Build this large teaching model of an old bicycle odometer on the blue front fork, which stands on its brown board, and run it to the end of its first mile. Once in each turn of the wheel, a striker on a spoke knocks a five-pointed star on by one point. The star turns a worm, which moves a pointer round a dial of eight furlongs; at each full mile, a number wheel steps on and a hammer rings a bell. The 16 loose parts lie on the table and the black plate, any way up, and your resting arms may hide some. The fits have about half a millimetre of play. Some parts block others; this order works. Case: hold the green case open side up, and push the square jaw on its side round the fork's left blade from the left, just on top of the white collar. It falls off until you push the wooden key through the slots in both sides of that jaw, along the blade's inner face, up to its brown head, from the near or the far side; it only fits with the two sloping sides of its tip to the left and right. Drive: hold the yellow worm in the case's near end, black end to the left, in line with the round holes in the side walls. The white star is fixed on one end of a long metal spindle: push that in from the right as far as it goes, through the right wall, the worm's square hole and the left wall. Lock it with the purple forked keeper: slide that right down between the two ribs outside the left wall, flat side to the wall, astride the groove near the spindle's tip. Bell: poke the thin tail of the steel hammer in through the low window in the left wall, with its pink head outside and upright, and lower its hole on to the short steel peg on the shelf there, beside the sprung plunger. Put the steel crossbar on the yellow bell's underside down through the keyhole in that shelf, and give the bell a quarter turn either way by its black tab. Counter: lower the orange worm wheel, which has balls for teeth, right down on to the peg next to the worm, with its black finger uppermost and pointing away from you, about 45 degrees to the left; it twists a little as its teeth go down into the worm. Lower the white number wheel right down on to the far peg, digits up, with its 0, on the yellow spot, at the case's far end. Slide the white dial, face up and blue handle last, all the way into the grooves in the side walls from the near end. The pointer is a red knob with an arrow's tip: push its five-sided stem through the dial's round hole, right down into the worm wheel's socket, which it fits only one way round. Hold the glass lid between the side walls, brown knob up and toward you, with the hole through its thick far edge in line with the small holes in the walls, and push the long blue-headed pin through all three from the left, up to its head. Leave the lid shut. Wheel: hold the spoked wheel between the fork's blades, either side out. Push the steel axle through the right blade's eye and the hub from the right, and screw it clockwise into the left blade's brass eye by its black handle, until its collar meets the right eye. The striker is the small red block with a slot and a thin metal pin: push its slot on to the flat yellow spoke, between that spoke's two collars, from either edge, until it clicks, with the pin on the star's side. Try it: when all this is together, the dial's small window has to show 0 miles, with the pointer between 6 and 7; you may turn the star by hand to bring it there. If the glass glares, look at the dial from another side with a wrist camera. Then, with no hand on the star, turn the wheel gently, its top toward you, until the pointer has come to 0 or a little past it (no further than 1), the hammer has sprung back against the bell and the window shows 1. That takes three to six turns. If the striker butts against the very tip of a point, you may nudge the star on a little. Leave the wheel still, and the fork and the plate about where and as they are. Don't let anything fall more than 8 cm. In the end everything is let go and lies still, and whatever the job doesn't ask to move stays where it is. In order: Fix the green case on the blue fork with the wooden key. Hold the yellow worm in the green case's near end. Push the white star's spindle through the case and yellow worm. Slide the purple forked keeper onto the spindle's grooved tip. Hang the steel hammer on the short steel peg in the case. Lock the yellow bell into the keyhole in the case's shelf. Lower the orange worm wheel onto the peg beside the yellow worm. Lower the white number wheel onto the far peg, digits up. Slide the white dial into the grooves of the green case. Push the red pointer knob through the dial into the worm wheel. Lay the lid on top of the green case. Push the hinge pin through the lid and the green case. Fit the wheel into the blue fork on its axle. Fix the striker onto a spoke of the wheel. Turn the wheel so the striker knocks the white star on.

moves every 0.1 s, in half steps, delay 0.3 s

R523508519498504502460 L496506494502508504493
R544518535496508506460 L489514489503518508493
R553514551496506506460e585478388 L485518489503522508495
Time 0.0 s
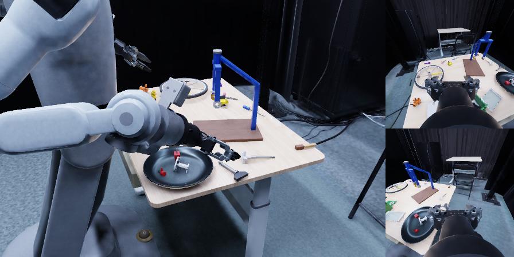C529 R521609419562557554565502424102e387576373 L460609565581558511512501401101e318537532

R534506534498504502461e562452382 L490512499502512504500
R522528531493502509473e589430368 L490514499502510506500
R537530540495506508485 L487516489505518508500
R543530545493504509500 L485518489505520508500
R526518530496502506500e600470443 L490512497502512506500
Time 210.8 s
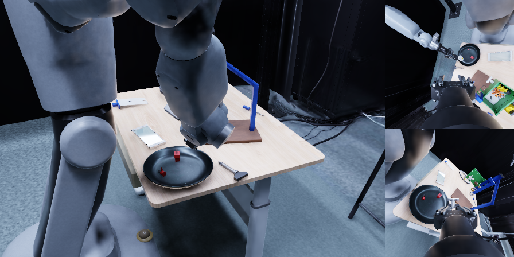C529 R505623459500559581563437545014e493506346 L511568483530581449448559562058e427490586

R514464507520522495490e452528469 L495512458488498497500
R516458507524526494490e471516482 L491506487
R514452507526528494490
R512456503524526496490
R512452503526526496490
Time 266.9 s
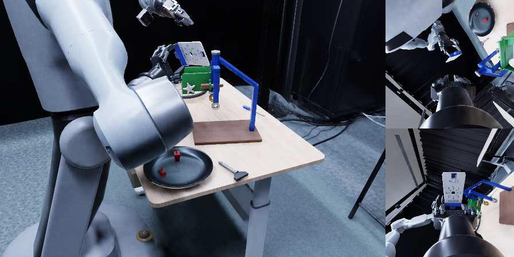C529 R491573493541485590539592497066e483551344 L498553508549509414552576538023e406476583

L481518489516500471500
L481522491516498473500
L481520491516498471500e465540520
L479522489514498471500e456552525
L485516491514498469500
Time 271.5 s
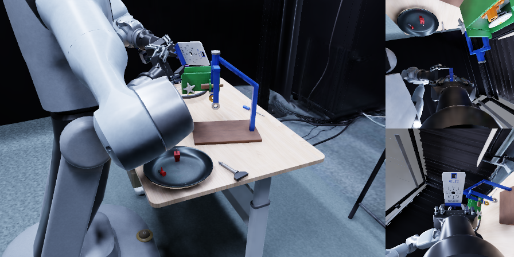C529 R491573493541485590539592497066e483551344 L489573493561501421576471558011e384519594

L500498498500500500491
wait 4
R500500500500500500514
R500500500500500500510
R500500500500500500507
hold
hold
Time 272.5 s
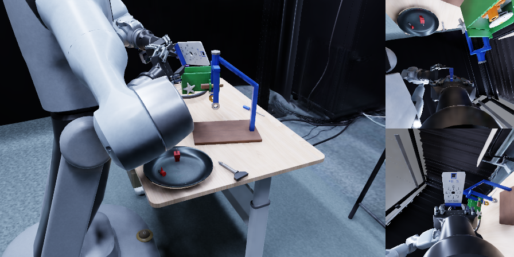C529 R491573493541485590539592497071e483551344 L489573493561501421576471558010e384519594

hold
R493504484
R488506471
R488508469
R493504482
R495504486
R495502484
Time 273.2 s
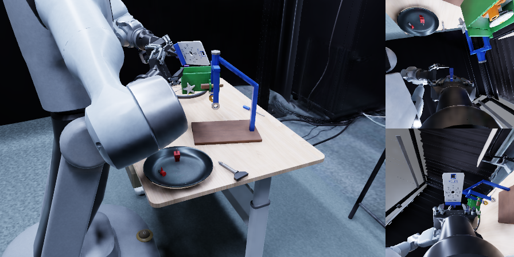C529 R489573490541485590539592498075e481549342 L489573493561501421576471558010e384519594

R495504484e475488484
R495504486e475492486
R497504486
R495504488
R497504490
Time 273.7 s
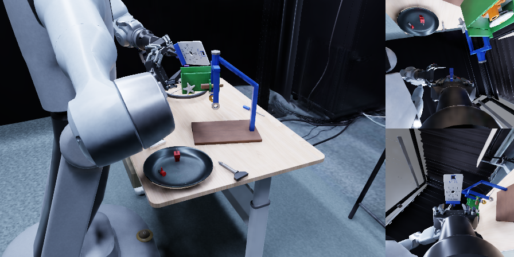C529 R488574486541485590539592498075e477546339 L489573493561501421576471558010e384519594

R497504488
R499504492e485494491
R500504496e486498493
R502504498
hold
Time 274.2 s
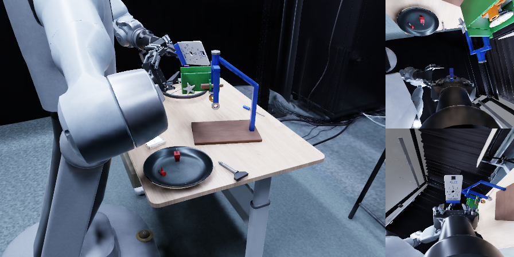C529 R487574484540485590539592498075e475544338 L489573493561501421576471558010e384519594

hold
hold
R493520513490490501460 L481502523493498511491
R486540525482482499460 L461502547485496523491
R493528518486486497460 L469504542489494519491
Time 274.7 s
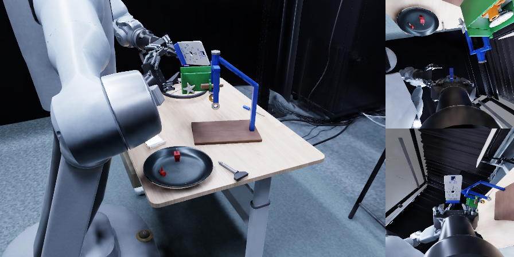C529 R487574483541485590539592498075e474544337 L489573493561501421576471558010e382519594

R493530518486486497460 L471498540487494517491
R488540525482482497467 L459498547483494523491
R495530518486488497482e496504498 L471500540489494517491
R495528518486488497500e494508500 L471498540489494517491
R486540525482482499500 L461498549484494525491
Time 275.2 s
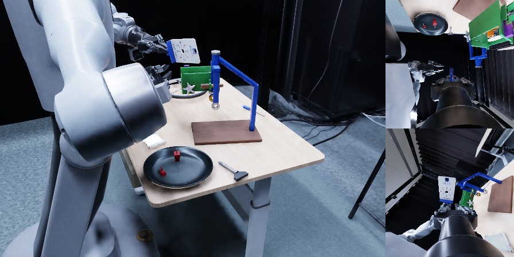C529 R482583489527498596539591491010e475543337 L480573502563503422578492563010e363522587

R493528518486486499500 L471502542487494519491
R495528520486486497500 L471502542489494517491e445516452
R488542527482482497500 L459504551486494525491e438512442
R495528520488488497500 L471500542489494517491
R495530522486486497500 L472504538487492517491
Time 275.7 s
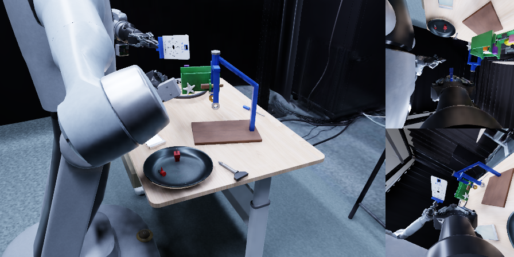C529 R479592494513512598542589483000e476545338 L472573513565506425574513565010e344526575

R486544529480478497500 L463510543479490523491
R488546533478478497500 L465516542476488526491
R490548533478478497500 L470518534474488524491
R490546535480476497500 L474522524471486520491
R492548535478478497500e525558550 L475526520471484520491
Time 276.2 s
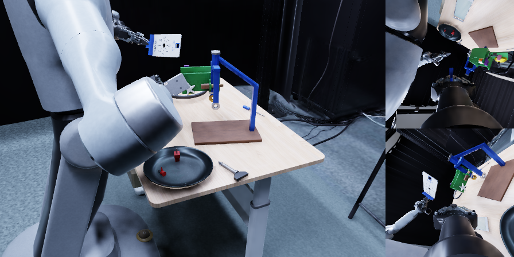C529 R474603501496529596546585476000e480552343 L463574524569508428565538566010e333527564

R499528520488488497500e510538531 L479528513471486520491
R507504510 L483526511471486518491
R504502500 L484528505469484516491
L486530501469482516491
L488534499471482514491
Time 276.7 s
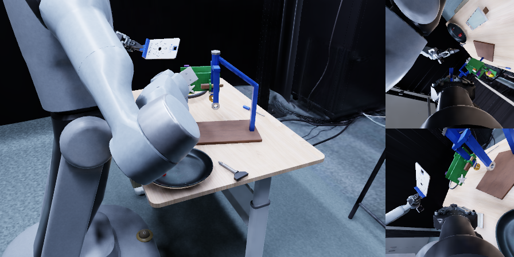C529 R471613507481544588552580471000e485563352 L458579530577503436547565560010e330525560

L490532497471482514491
L494532496469482514491
L494530494469482512491
L493532492471482512491
L495532492471482512491
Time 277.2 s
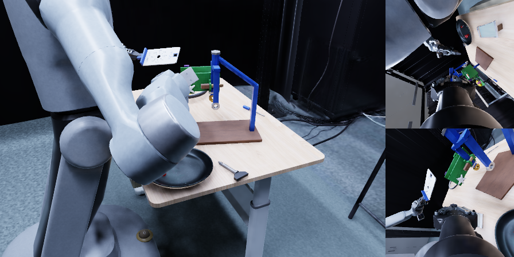C529 R472613507481544588552580471000e485563352 L455586531586497449529585545010e329525558

L495532492469482512491
L493532492469482512491
L496520494482490507491
L498516494486490507491
L498518496482488507491
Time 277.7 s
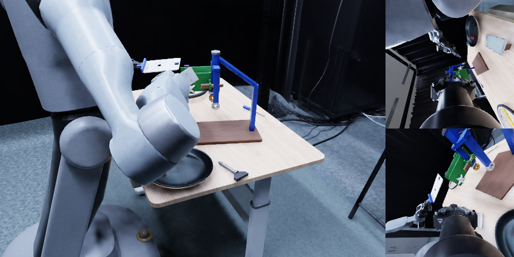C529 R472613507481544588552580471000e485563352 L455594530594495465513597522010e328528556

L495516492480488507491
L500508496488494503491
L500506494490496503491
L498508496490494503491
L496512494488494505491
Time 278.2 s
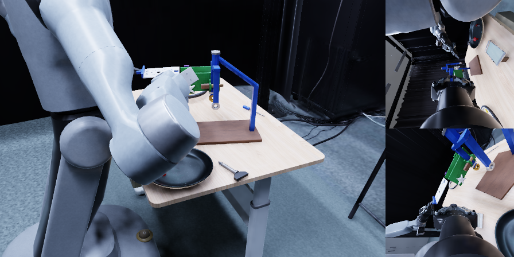C529 R472613507481544588552580471000e485563352 L454599529597497475506599509010e326531553

L498510496488494505491
L500510496488492505491
L500508494490494503491
L500500494
hold
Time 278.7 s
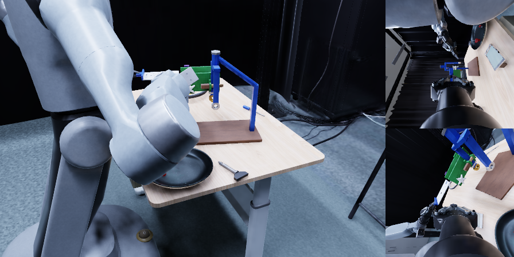C529 R472613507481544588552580471000e485563352 L454602529598498481502600500010e325532551

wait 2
L504498498
L506496496500500502491
L510496497
L510496499
L510498501
L510498501
